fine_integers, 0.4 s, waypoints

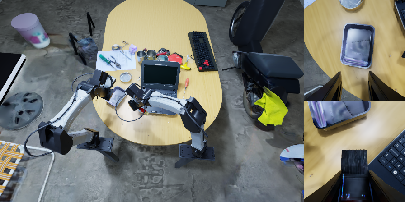R 245 95 99, 28 35 -89, 71 -70 -5, 39. L 268 253 168, 46 -4 -89, -31 -94 -12, 39. Camera -198 -31 987, 47 2 -88, 8 -100 2
24468,9468,9911,-26378,-10917,-6009,3861,26827,25250,16779,-29677,5241,-7280,3928

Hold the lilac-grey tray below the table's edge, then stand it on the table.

20353,181,11493,-28555,-9927,-3263,0,27390,20785,11452,-28655,7073,-7999,3798
